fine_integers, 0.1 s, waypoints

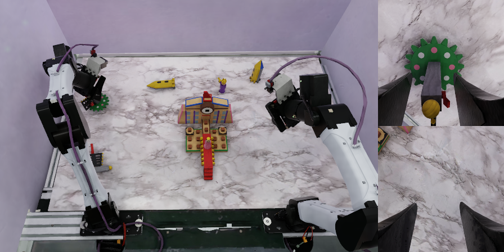R 294 -251 206, 62 26 -74, 58 -79 21, 56. L 485 418 69, 39 -29 -87, -58 -81 1, 53. Camera -166 52 944, 50 -1 -87, -1 -100 0
29442,-25142,20609,-27278,-10058,-11137,5551,48543,41828,6932,27510,-8854,7188,5311

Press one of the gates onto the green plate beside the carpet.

29435,-25128,20593,-27308,-10084,-11153,5610,48442,41850,6943,27503,-8731,7159,5270
